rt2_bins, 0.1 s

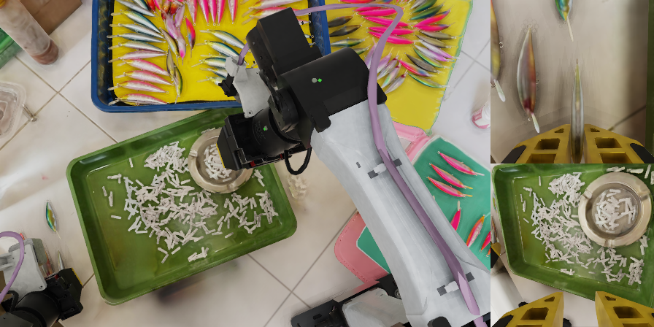R 290 -68 186, 13 44 -89, -2 -89 -45, 22. L 243 271 26, 41 -17 -90, 0 -98 18, 7. Camera 144 -16 768, 21 -9 -97, -39 -92 0

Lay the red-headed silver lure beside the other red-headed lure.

0 128 128 128 128 129 128 196 128 128 126 128 128 128 255
